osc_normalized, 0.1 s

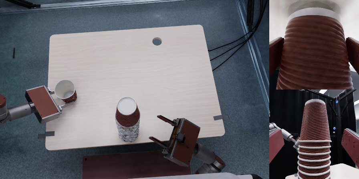R 282 -75 257, 37 79 49, 91 -42 0, 74. L 500 296 44, 44 -74 -50, 86 51 0, 70. Camera 66 16 1169, 37 -2 -93, -6 -100 0

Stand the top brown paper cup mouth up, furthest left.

[-0.007, 0.013, -0.004, 0.000, 0.000, 0.000, -0.78, 0.000, 0.000, 0.000, 0.000, 0.000, 0.000, -0.60]
